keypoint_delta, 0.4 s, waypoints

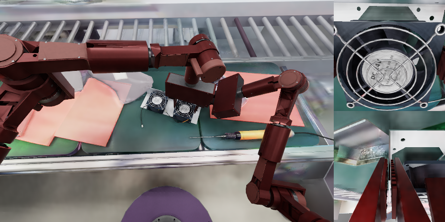R 157 532 328, -61 76 21, -33 0 -95, 2. L 79 524 304, 0 100 1, 95 0 -31, 80. Base. Head 0 62. Camera 584, 0 88 48, 100 0 0

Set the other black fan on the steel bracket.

R500500500499500496502500504 L501502501489500505511500497 B500500500 E500499
